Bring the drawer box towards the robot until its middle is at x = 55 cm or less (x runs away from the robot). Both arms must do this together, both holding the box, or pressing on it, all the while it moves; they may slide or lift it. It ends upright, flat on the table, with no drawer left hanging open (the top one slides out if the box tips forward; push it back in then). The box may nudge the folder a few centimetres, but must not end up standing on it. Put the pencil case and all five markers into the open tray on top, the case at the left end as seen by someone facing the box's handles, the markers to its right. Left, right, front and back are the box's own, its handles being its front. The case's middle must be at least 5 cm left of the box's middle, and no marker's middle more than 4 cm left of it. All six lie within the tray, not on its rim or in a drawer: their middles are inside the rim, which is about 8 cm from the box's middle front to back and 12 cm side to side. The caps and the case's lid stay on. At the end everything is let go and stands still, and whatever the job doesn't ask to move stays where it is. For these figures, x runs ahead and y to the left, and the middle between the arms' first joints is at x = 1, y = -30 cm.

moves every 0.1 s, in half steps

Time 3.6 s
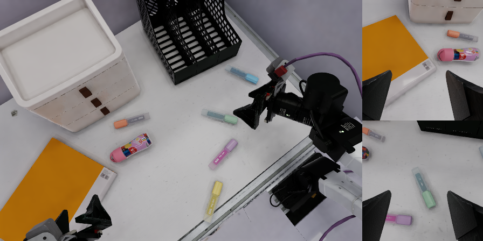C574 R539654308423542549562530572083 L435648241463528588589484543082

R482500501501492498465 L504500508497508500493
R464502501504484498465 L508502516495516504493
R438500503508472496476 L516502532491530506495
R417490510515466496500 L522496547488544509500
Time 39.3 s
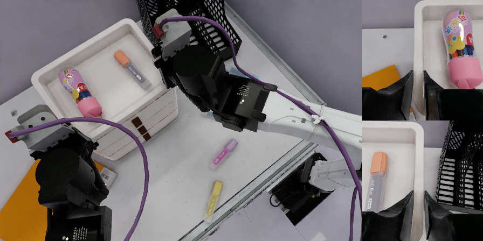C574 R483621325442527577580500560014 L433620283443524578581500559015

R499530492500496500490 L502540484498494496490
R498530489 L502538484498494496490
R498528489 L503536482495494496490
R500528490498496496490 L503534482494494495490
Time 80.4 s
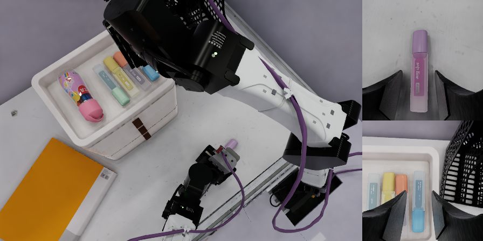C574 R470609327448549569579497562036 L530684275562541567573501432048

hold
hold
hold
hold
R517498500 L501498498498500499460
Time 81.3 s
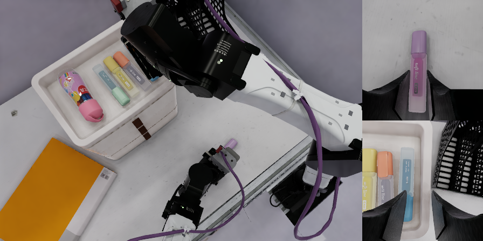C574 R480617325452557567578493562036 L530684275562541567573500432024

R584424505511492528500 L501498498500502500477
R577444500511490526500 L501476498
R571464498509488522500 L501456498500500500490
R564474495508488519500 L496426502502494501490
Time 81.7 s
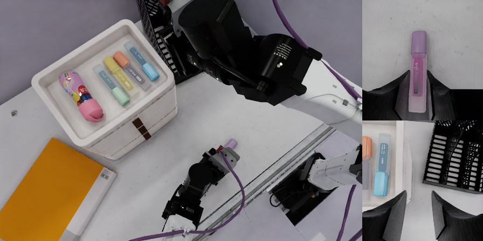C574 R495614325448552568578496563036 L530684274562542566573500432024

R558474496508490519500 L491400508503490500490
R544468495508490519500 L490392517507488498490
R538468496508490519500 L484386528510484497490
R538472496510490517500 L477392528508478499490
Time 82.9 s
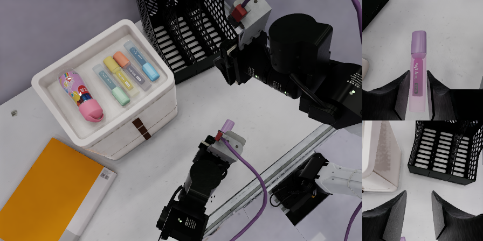C574 R519616322442545568576499565036 L523651280545539580586504450024

R540490493509492514500 L449394522508470499490
R528484496509492512500 L456406519510474497490
R522480494510492513500 L450398520511472498490
R520482493510490513500 L444400518510470497490
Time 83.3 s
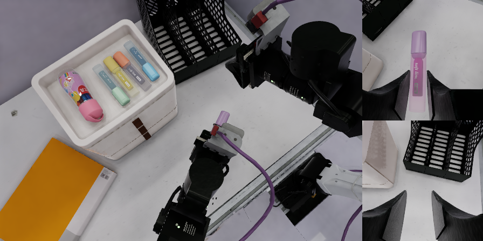C574 R525618320441542569575499566036 L519641283536537586591505459024

R530494490510492513500 L437392520508466499490
R522486494509492512500 L445406516508472499490
R515480494510492513500 L440402513511472498490
R511480496510492513500 L434406511510470500490
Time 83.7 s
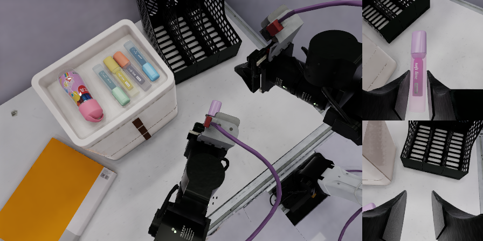C574 R531619319440540569575499566036 L514632286526535590595506470024

R518490496509492512500 L426396512510464500490
R514486495507494510500 L439408512511470498490
R508482496510492510500 L432410511510468497490
R506484495510492510500 L422420511507466498490
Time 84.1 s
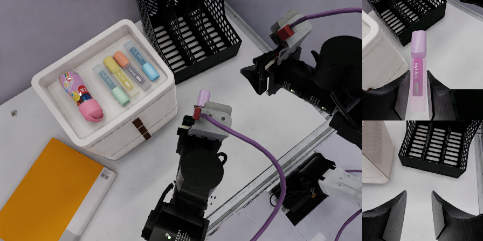C574 R534620318439538569575500566036 L507622288515533593598507482024

R509490494508492509500 L419424512506466499490
R512488494508494509500 L411426518507462500490
R509484494510494510500 L408444519503460502490
R509486494510494510500 L400458523500458503490
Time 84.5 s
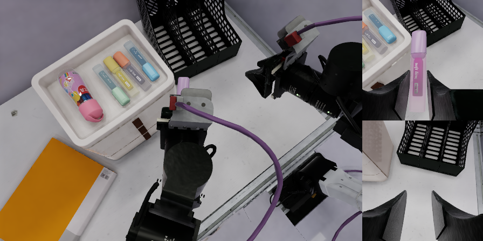C574 R537621317439537570575499566036 L496611291500529596600507497024

R510488497510494510500 L397470528499456502490
R507486498508494509500 L393486530496456502490
R507486498508492509500 L394492528494456501490
R505486496508492509500 L394492525496456502490
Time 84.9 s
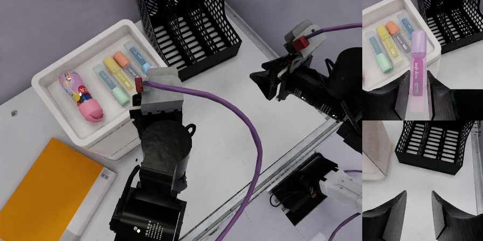C574 R540622317438535570575500566036 L483609296482530594598507516024

R506488495508492509500 L393490522496456502490
R501486496508492509500 L394492521496456502490
R494482498507494508500 L394496521496456502490
R492480501507494508500 L398504519496456502490
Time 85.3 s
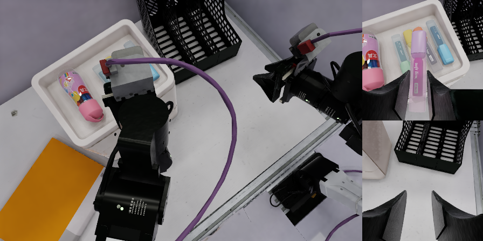C574 R542623316438534570575500566036 L471608300467531589594508532024

R490482503507494508500 L404510515496458502490
R490482503508494506500 L417514510496462502490
R492482501508494506500 L427514508496466502490
R492484501506496505500 L439512504499470502490
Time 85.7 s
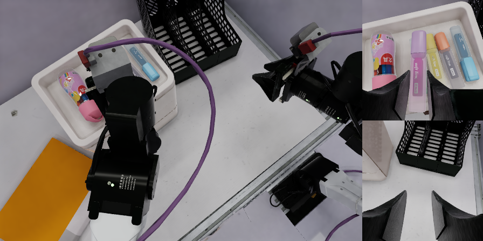C574 R541622316436532570574500567036 L460611303453533582588510546024

R494490501505496504500 L446512502499474502490
R497494500 L454512501499476502490
L459510502499478502490
L463508502499480502490
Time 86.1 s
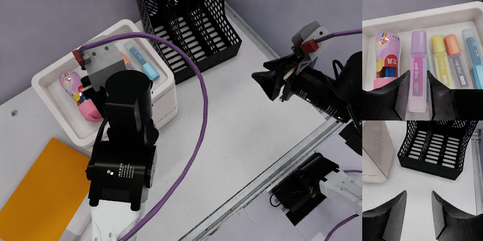C574 R540620316435529570573500569036 L456614304446534577584510554024

L466508499499482502490
L467508498499484502490
L470508497499484502490
L472508497499486502490
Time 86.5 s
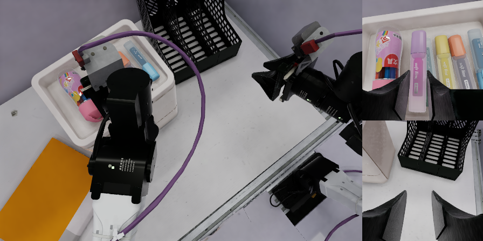C574 R540620316434529570573499569036 L454616304443534575582511557024

L476512499499488502490
L477508498500490503490
L478504496500490503490
L478504496500490503490
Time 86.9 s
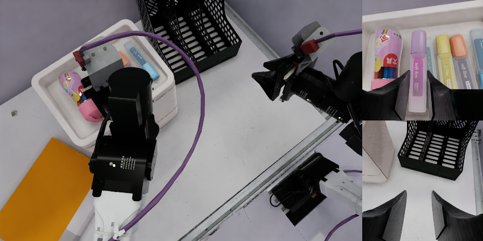C574 R540620316434529570573499569036 L454617305443534574581511558024

L478502496500490503490
L480504497500492503490
L480504497500492503490
L481504498500492500490
